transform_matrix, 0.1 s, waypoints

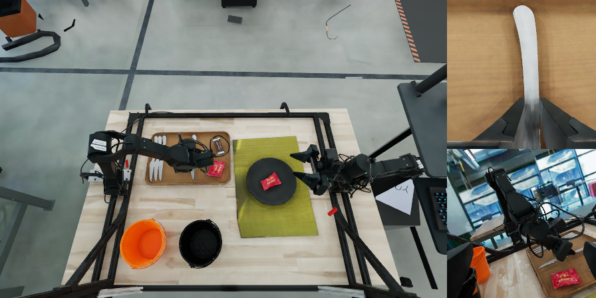R 15 -224 236, 16 98 15, 92 -10 -37, 80. L 163 155 23, 64 -1 -77, -1 -100 1, 10. Camera -254 5 919, 44 1 -90, -1 -100 -2
right matrix: 0.344 0.925 0.164 0.015 -0.195 -0.101 0.976 -0.224 0.919 -0.367 0.145 0.236; gripper: 0.080
left matrix: 0.769 -0.008 0.639 0.163 0.002 -1.000 -0.015 0.155 0.639 0.012 -0.769 0.023; gripper: 0.010

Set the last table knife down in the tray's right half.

right matrix: 0.343 0.925 0.163 0.015 -0.191 -0.101 0.976 -0.224 0.920 -0.366 0.142 0.236
left matrix: 0.769 -0.001 0.639 0.162 0.006 -1.000 -0.010 0.155 0.639 0.012 -0.769 0.017; gripper: 0.000
